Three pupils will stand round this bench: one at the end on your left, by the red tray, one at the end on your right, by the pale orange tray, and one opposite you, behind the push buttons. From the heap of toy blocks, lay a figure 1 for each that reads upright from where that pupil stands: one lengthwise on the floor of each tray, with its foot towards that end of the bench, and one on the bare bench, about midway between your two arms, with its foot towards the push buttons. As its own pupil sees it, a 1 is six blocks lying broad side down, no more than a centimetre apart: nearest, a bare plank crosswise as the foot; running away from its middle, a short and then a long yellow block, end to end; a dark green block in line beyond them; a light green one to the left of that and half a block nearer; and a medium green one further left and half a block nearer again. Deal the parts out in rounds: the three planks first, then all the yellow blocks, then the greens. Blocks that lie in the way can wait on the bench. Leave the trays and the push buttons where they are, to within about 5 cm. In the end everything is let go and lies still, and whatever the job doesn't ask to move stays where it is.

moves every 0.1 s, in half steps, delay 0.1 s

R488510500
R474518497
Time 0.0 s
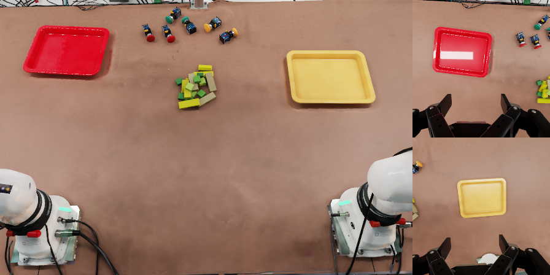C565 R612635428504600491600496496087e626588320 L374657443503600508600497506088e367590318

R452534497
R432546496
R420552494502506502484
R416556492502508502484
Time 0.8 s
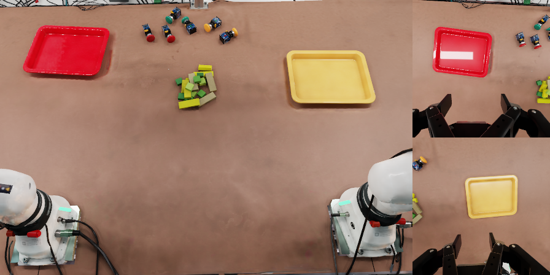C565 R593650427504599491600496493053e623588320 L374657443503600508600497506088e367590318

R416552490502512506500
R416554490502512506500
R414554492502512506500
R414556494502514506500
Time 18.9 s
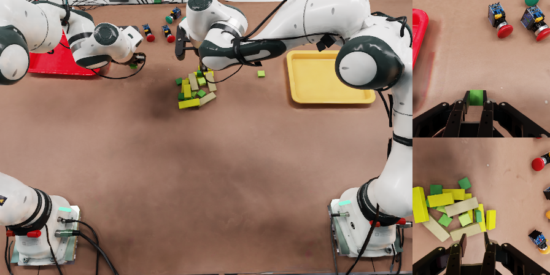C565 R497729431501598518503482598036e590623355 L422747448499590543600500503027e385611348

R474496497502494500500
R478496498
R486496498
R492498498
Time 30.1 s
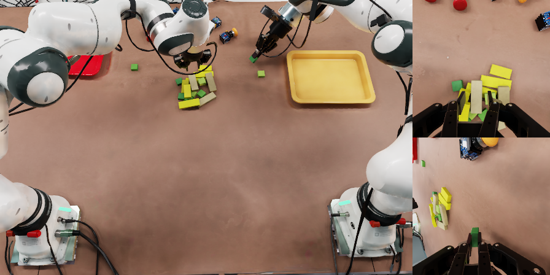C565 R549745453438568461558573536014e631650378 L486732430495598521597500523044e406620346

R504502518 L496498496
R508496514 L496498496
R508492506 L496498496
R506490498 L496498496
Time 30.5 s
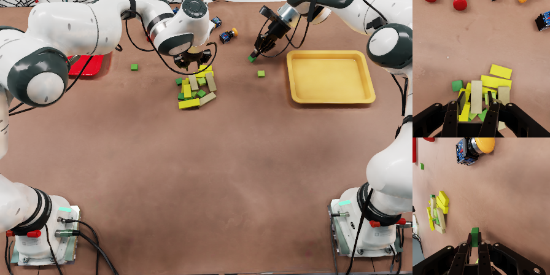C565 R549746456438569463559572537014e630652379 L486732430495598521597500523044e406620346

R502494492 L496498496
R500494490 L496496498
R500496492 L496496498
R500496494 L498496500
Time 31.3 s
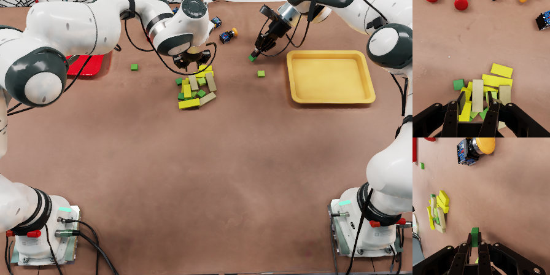C565 R549745456439569462558572537014e630652379 L485732430494598521597501522044e405619345

R502498496
R502498496
R502498496
R502498496
R504498498
R504498500
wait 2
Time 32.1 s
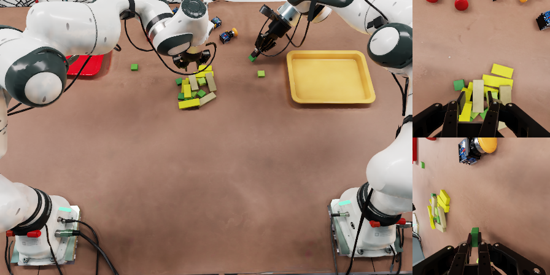C565 R550745455439569461558572537014e630651379 L485732430494598521597501522044e405619345

hold
hold
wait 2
R498504504 L504512506502500498500
R500506506 L506522512504500498500
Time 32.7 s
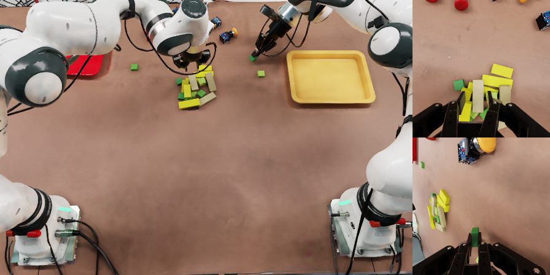C565 R550745455439569461558572537014e631651379 L485732430495598522597500522044e405620346

R500512506 L504548516
R500518506 L502572520
R500522506 L502582520
R498528506 L504580520
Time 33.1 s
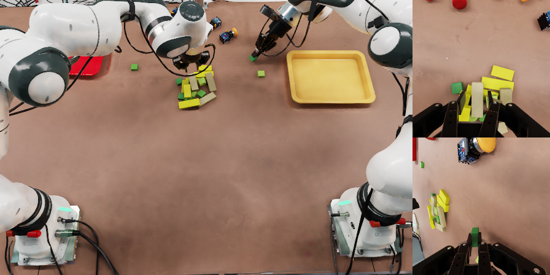C565 R550745455439569461559572537014e631651379 L484740431496598521597499523044e406622347

R498530506 L506562520
R496530508 L510544520
R496528508 L510530518
R494524510 L508522516
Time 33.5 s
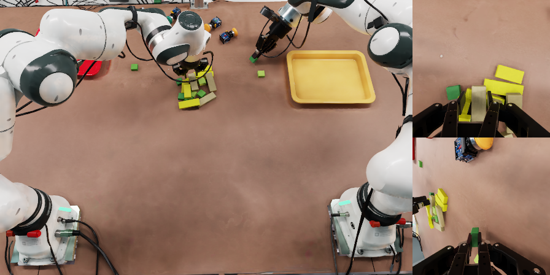C565 R550746454439569461559572536014e631651379 L483746432496598520597499523044e407625349

R494520512 L508516516
R494518512 L508512514
R494518512 L508510514
R494518514 L508510514
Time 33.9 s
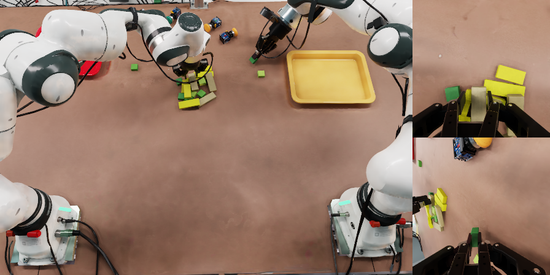C565 R550747454439569461559572536014e630652379 L483747432496598520597499523044e407626349

R494514514 L508510514
R494510512 L508510514
R496502508500500502514 L510508512
R500498504500500500510 L510506510
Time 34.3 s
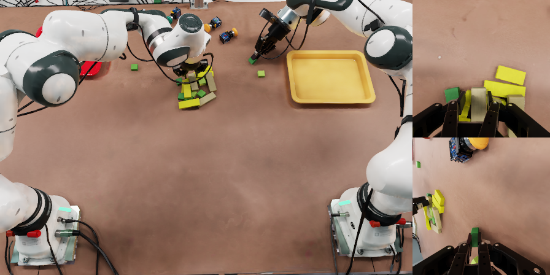C565 R549749456438569462558572537018e630655379 L484748433496597522598500521044e408627349

R502494502500500500512 L506504508502498502460
R506494498 L502500506500498500460
R508490498498498500505 L498498502498498502460
R512488500 L496496500498498502471
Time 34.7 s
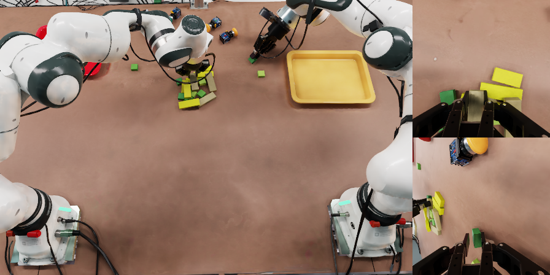C565 R550749457438569462558572537026e629655379 L485748434496597523598499522029e409628350

R516484500498498500506 L492486492496500502471
R520480500 L490472488496500504471
R524474501 L497456470494504502490
R526468503 L503440450494508502490
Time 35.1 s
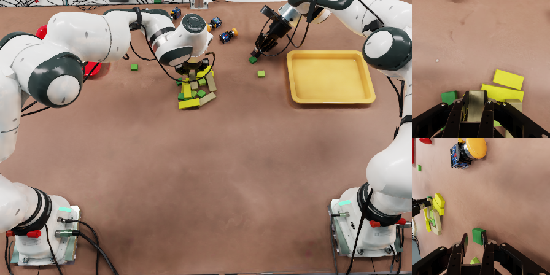C565 R551748459438569463559572537032e629655379 L484747434494597523597501523029e409628349

R524466495494498500500 L510440430492522502490
R520464486492498498500 L508446414492536502490
R508454480492500496500 L502460410490548502490
R496442478494500494500 L494472412490552502490
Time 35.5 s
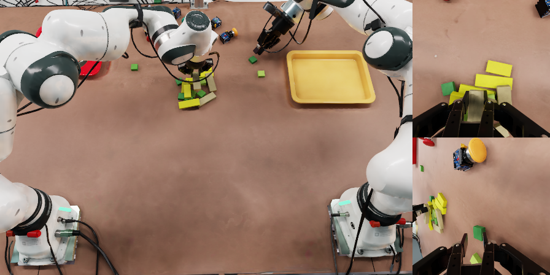C565 R553744460438569463558572538032e629654379 L490741426496598521600502508029e408624347

R481432474496504488500 L494480418490556502490
R467428467498508482500 L492484422492556500490
R455438461501514474518 L492484424492558498490
R451450457505518468518 L492484422492558498490
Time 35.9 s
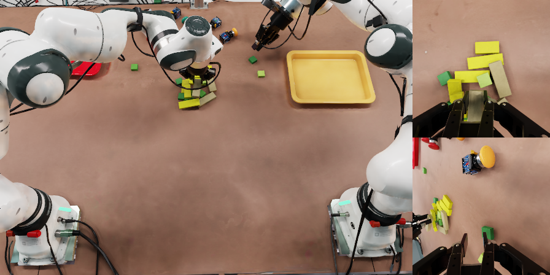C565 R548737460440572465562569537033e627649378 L492740418500598518599503486029e406620346

R451466453507520464531 L490484422494558500490
R459478453509520462517 L490482422494558500490
R467488453509522460526 L492482422496558498490
R471494455509522462514 L492482422496558498490
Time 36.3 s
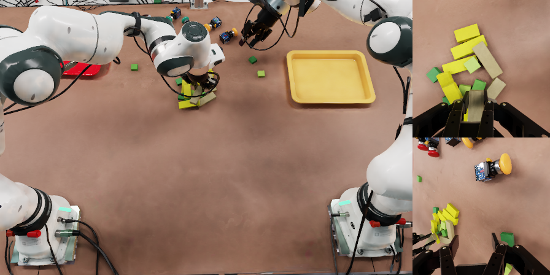C565 R535733457450583476576556534070e621637374 L494740408505599514591501458029e403617345

R475496455509524462513 L490482424498558498490
R475496457509526464500 L490482424498560498490
R477496459511526464500 L490482424500560496490
R477494461513528464500 L488482426500558496490
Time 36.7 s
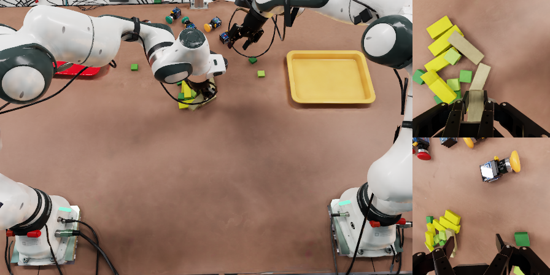C565 R527734454459590484585544530077e614631370 L496740401509599511578500438029e401615344

R477492461513528466500 L488482426500558496490
R477492463513528466500 L486482426502558496490
R477492465515530468500 L488482426502558496490
R479492468517530470500 L488484426504558494490
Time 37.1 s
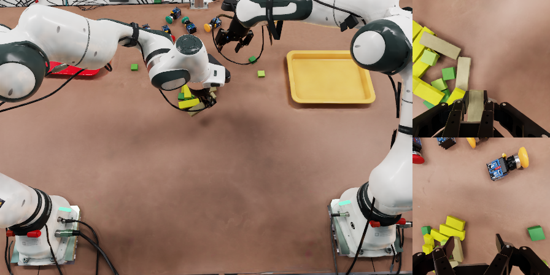C565 R517734450473596496594527521077e603627365 L499740391514599507556498418029e398613344

R477492469517530472500 L488484426504558494490
R479492470517530472500 L488486426504558494490
R481490472519530472500 L486490428506558494490
R479490476519532474500 L486492428506558494490
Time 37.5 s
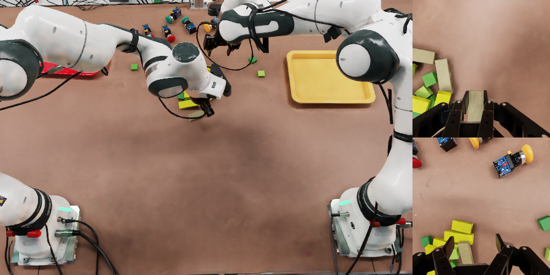C565 R508735446486599507598513512077e593626359 L501741382518598503533497406029e397612344

R478490482519530476500 L486502428506556494490
R480490486518528480500 L486508432506550494490
R490490492514524484500 L485510440506540494490
R496496496510520488500 L485512454504530494490
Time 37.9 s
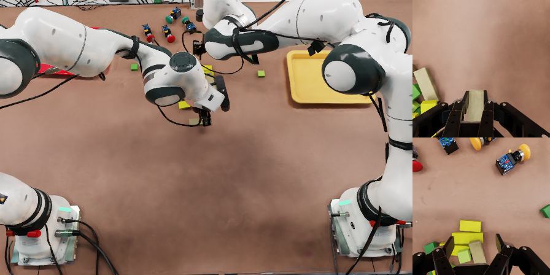C565 R501734443495598517600505504077e587626355 L502743375520598502514499401029e396612344

R502500500506518490500 L487512466502522496490
R506504502504516490500 L487512474502516496490
R506508504504514492500 L488512478500512496490
R506508504502514492500 L490514480500512496490
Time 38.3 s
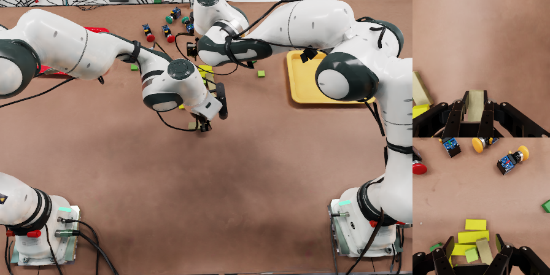C565 R498733442498598521600502501077e583627352 L501745373521598501508500400029e396612345

R508512504502512494500 L490510482500510496490
R510514504500512494500 L490506484500510498490
R512516506500512494500 L490502484500508498490
R516512506500512494500 L492500484502508498490
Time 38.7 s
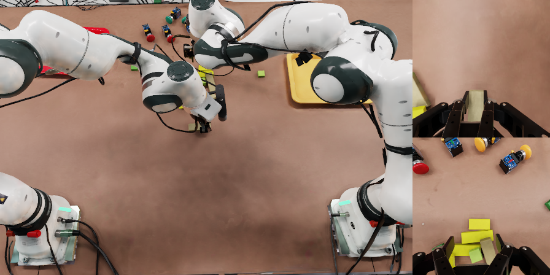C565 R496735441499598521600501500077e581628352 L501746372521598501507499400029e396613345

R518508508500510494500 L492500486502508498490
R522504506500510496500 L492500486502508498490
R524502507500510496500 L490498486500506498490
R524502507500510496500 L490498492
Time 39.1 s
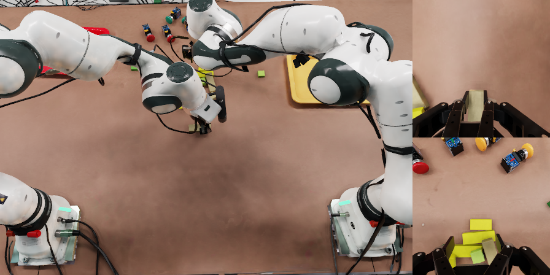C565 R495736442500598522600501499077e580630352 L501747371522597500504499400029e396613345

R524502507500510496500 L490494496
R522502504500508496500 L492492502
R514500500500506498500 L492490504
R508498498 L494490504
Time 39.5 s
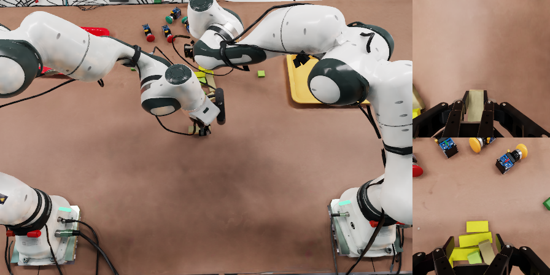C565 R498736443502598522600499495077e580630352 L501747371523597500504499400029e396613345

R504498496 L494492500
R502498494 L496494498
R502498496 L498498496
R502498496 L500500496
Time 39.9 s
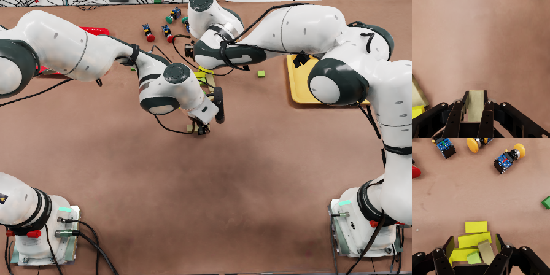C565 R498736443502598522600499495077e580630352 L500746371522597501504500400029e395612344

R504498496 L502500496
R504498498 L502500496
R504498498 L504500498
R504498496
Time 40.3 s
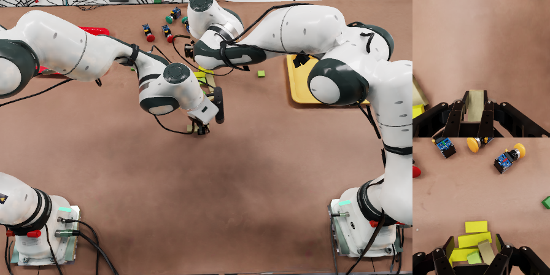C565 R498736443502598522600499495077e580630352 L500746371522597501504500400029e395612344

R502498496
R502496498
R502496498
R500496498
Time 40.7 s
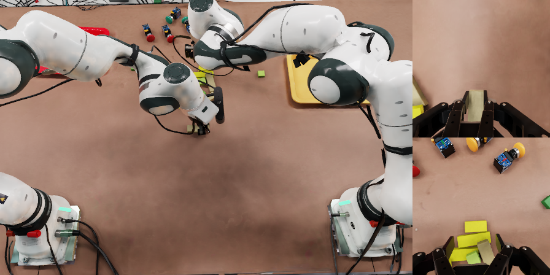C565 R498736442502598522600499495077e580629352 L500746370522597501504500400029e395612344

hold
hold
hold
hold
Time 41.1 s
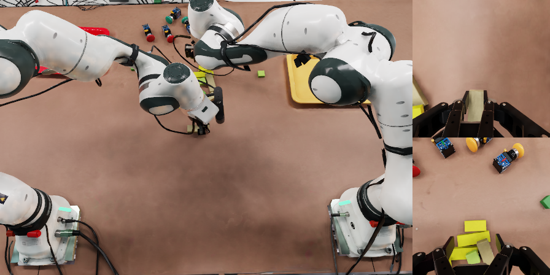C565 R498736442502598522600499494077e580629352 L500746370523597501504500400029e395612344

hold
R496498494498508502500 L500506500500500498490
R494496486496518504500 L500510500
R494496480494532508500 L500516500
R495494474492540510500 L500524500500500496490
R497494472490546510500 L500530500
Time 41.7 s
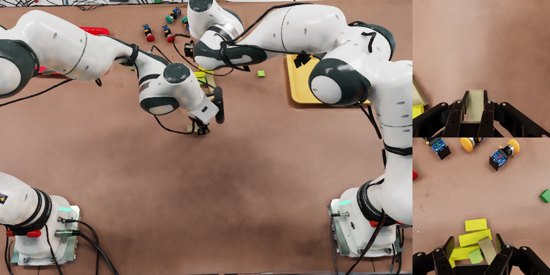C565 R498735441502598521598502483077e580628351 L500746371522597501504500400029e395612344

R497494470488548510500 L502536498
R497494470488550510500 L504536498
R495494470486550510500 L508532498
R495494470486550510500 L508526498
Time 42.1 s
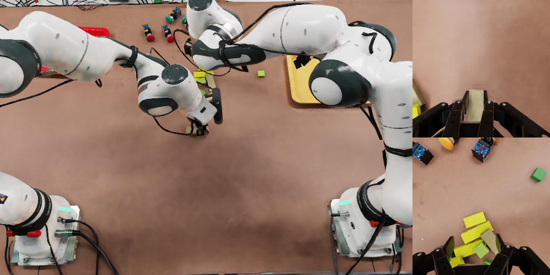C565 R497735438502598518591505459077e580627350 L499749370523597500505498400029e396613345

R495494472486550510500 L510520500
R495494472488550510500 L510516502
R495494472488550510500 L510514502
R493494472486548508500 L510514502
